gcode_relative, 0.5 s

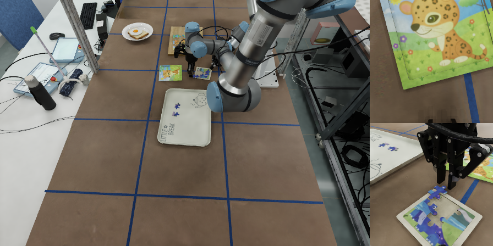R 247 -23 18, 64 42 -64, 55 -84 0, 0. L 376 41 20, 0 0 -100, -19 -98 0, 26. Camera 375 1115 984, 3 -59 -81, -100 -3 -1

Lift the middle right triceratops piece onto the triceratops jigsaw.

T1 G91 G1 X0.0 Y0.0 Z0.0 A0.0 B0.0 C0.0 S0.2
T2 G91 G1 X-15.5 Y-6.3 Z10.1 A1.2 B-2.0 C18.7 S25.9
